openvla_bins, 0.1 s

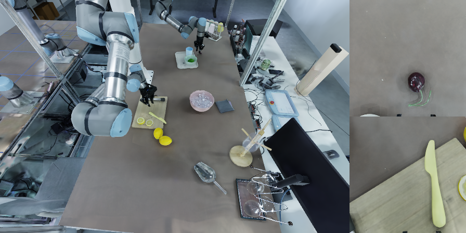R -190 -100 1191, 21 68 71, -58 67 -47, 36. L 263 -736 1701, -1 58 82, 66 61 -43, 38. Camera 1008, 1 -58 -81

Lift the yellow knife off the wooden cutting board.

128 129 126 128 128 128 104 128 128 128 128 128 128 110
